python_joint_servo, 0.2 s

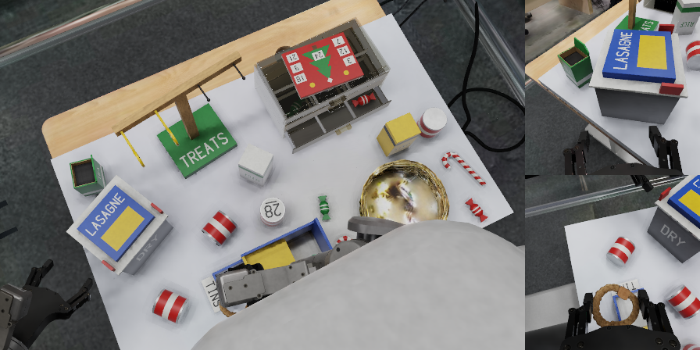R joints -12 34 -51 -118 -7 34 25, 170 61 162, 16 70 -69, 98 -22 0, 55. L joints 17 37 0 -68 -16 -17 -53, 340 306 87, 56 -66 -50, -77 -64 -1, 72. Camera 123 31 1012, 24 -12 -96, -44 -90 0
right.servo_j([-0.214, 0.601, -0.885, -2.058, -0.117, 0.595, 0.430])
right.gripper.move(0.055)
left.servo_j([0.298, 0.653, -0.003, -1.193, -0.276, -0.305, -0.932])
left.gripper.move(0.072)

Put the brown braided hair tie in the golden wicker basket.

right.servo_j([-0.280, 0.686, -0.811, -2.099, -0.063, 0.539, 0.407])
right.gripper.move(0.014)
